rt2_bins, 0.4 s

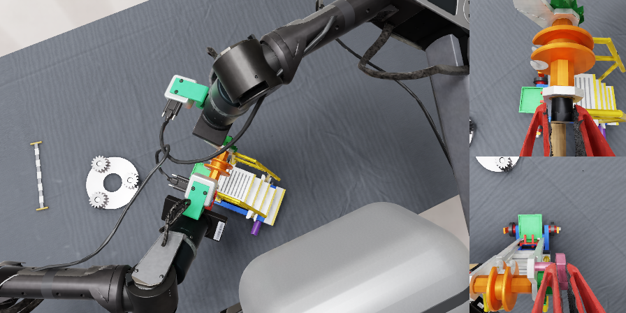R 421 11 316, 19 18 -96, 67 -74 -1, 8. L 317 77 265, 48 -52 -71, -73 -68 0, 16. Camera 217 68 923, 21 -10 -97, -44 -90 0

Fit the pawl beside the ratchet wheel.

0 125 131 128 128 128 128 255 128 128 128 128 128 128 255
